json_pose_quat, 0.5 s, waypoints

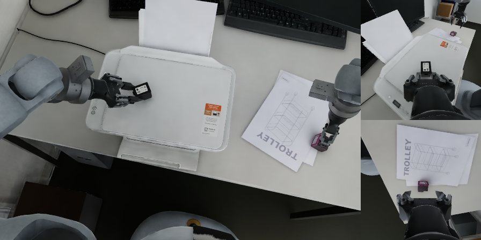R 460 -321 98, -5 -19 -98, 97 -25 0, 85. L 421 254 193, 38 -55 -74, -82 -57 0, 35. Camera 86 53 994, 33 8 -94, 22 -98 0
{"right": {"position": [0.460, -0.321, 0.098], "rotation": [0.062, 0.787, 0.609, -0.080], "gripper": 0.085}, "left": {"position": [0.421, 0.254, 0.193], "rotation": [0.168, 0.827, -0.433, 0.316], "gripper": 0.035}}

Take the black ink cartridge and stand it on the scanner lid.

{"right": {"position": [0.460, -0.333, 0.083], "rotation": [0.070, 0.790, 0.601, -0.095]}, "left": {"position": [0.423, 0.262, 0.180], "rotation": [0.167, 0.827, -0.434, 0.317], "gripper": 0.020}}
